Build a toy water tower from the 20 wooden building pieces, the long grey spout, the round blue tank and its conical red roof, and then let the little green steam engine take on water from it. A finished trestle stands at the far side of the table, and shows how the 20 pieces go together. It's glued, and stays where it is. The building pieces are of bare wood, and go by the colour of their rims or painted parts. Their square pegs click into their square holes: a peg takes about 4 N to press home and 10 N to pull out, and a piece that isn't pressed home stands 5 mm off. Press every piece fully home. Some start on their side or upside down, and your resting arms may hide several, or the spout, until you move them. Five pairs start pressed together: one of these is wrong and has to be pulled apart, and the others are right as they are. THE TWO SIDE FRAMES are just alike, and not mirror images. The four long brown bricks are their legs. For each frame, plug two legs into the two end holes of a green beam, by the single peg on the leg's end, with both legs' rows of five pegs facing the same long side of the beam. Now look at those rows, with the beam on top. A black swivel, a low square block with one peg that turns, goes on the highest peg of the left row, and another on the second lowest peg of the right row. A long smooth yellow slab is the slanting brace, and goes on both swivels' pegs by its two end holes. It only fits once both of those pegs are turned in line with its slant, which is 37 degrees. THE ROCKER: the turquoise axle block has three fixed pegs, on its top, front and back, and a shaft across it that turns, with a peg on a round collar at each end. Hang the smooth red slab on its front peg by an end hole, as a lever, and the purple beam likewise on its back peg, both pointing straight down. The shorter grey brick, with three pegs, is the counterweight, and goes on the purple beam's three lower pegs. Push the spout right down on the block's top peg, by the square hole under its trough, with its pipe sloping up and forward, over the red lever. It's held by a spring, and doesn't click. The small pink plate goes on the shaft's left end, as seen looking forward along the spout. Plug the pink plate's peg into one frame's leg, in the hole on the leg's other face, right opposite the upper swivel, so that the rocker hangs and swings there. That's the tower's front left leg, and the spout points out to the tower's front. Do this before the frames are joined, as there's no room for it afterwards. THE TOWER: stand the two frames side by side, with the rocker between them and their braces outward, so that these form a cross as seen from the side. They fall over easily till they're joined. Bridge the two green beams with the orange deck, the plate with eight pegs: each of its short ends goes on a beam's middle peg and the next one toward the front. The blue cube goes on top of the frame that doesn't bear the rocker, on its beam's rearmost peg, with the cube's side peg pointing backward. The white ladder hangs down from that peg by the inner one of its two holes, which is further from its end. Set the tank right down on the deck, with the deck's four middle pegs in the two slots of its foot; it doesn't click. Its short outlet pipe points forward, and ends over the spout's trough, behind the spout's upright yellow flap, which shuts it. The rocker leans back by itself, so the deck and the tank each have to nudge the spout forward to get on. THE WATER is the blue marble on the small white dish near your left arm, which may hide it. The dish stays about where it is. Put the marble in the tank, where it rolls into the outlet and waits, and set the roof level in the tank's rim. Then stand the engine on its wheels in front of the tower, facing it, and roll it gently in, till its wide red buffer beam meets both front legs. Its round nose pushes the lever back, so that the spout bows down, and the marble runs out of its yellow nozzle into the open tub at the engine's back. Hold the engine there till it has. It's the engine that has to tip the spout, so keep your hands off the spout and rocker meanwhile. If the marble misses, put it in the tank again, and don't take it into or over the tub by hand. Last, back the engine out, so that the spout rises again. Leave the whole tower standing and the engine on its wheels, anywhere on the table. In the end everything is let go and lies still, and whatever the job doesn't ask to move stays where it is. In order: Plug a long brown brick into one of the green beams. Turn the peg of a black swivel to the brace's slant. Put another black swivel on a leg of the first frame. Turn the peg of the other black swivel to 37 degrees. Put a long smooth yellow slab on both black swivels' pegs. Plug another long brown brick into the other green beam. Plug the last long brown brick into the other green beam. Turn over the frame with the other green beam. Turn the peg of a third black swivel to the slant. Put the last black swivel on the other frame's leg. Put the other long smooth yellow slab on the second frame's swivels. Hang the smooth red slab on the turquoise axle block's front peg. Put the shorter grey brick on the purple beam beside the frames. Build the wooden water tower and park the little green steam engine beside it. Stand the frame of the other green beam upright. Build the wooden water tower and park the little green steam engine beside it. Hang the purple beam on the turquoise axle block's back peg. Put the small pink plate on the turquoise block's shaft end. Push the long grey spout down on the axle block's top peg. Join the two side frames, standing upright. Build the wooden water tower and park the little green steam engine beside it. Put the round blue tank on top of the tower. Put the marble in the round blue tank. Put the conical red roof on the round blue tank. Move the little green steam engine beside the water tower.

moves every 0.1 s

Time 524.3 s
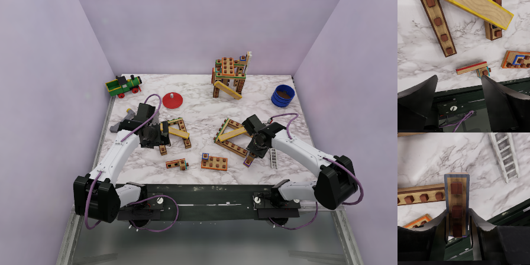C561 R572719343523593530580499440031 L464707350522591536597475504077

R510535471516514493490
R514530486511511492490
R517527494506509491490
R515514503504507492490
R513507506504505492490
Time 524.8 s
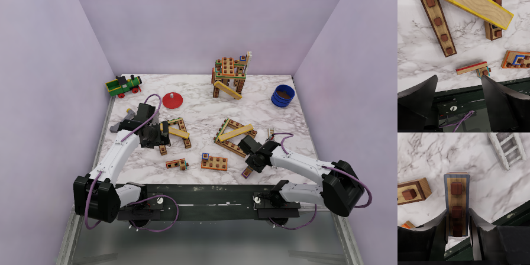C561 R573730335527590534575503434031 L464707350522591536597475504077

R512502505503504491490
R513502504502503491490
R514502502501503491490
R514502502501502491490
R513501501501502492490
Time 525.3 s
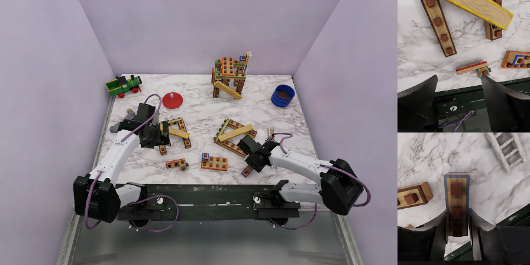C561 R574730336529589536574503433031 L464707350522591536597475504077

R511500500500502493490
R508499499500501495490
R506499498499500496490
R506499499500500497535
R505499499500500497536
